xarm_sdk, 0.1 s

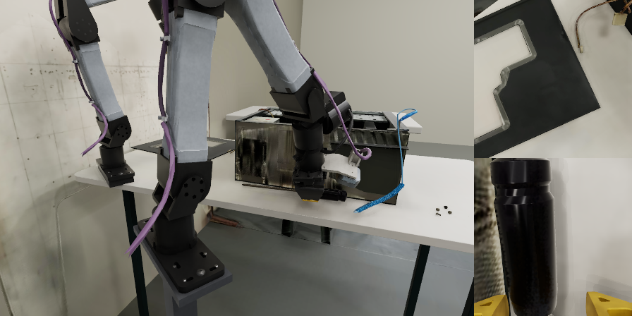R 346 -218 27, 40 15 -91, -74 -53 -41, 39. L 272 272 326, 47 0 -88, -2 -100 -1, 93. Camera -134 -599 289, 54 78 -30, 82 -57 0
right.set_servo_cartesian([346.1, -218.3, 26.9, -155.6, -5.7, -56.9])
right.set_gripper_position(354)
left.set_servo_cartesian([271.9, 272.3, 325.5, -179.3, -28.1, -1.4])
left.set_gripper_position(850)

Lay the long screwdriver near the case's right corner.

right.set_servo_cartesian([360.9, -219.1, 25.6, -155.6, -6.4, -57.4])
right.set_gripper_position(361)
left.set_servo_cartesian([271.8, 272.2, 325.7, -179.3, -28.2, -1.5])
